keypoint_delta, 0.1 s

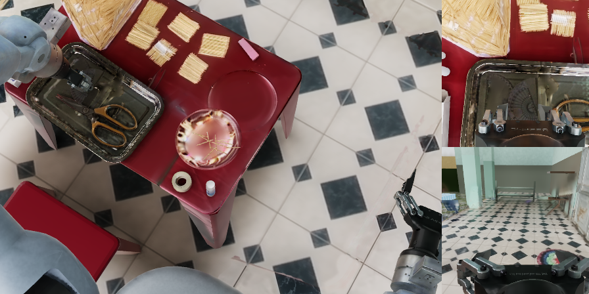R 432 1052 235, 40 24 88, 91 -2 -41, 103. L -315 1156 484, 13 98 16, 83 -2 -55, 51. Camera 1210, 0 96 27, 100 0 0

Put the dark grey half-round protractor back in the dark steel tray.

L477503523485501508507499496
